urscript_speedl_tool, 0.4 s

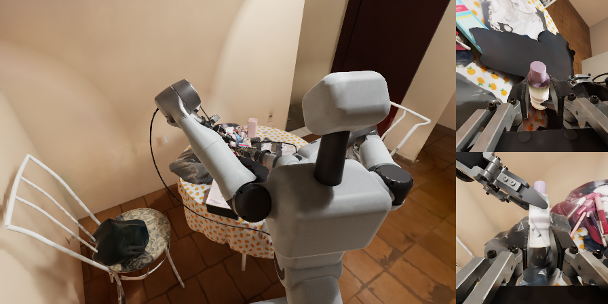R 30 650 931, -68 21 70, 72 34 60, 25. L 17 633 958, 80 60 7, 55 -67 -50, 24. Camera 821, 0 59 81, 100 1 0

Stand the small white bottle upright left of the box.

speedl(in_tool([0.002, 0.001, -0.002, 0.00, 0.00, 0.00]), a=5) # right
rq_move(137) # right
speedl(in_tool([0.000, 0.001, 0.002, 0.00, 0.00, 0.00]), a=5) # left
rq_move(254) # left
